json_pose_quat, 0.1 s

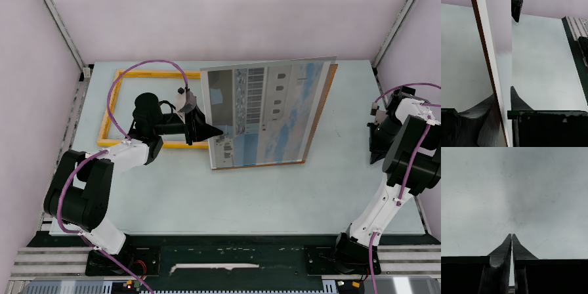R 313 -457 28, 5 -1 -100, -19 -98 0, 0. L 313 34 209, 7 -100 0, -99 -7 10, 8. Camera -175 19 946, 50 1 -86, 0 -100 -1
{"right": {"position": [0.313, -0.457, 0.028], "rotation": [0.002, 0.995, -0.096, 0.024], "gripper": 0.000}, "left": {"position": [0.313, 0.034, 0.209], "rotation": [0.507, 0.540, -0.459, 0.492], "gripper": 0.008}}

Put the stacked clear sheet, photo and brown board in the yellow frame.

{"left": {"position": [0.323, 0.037, 0.210], "rotation": [0.487, 0.517, -0.476, 0.519], "gripper": 0.020}}
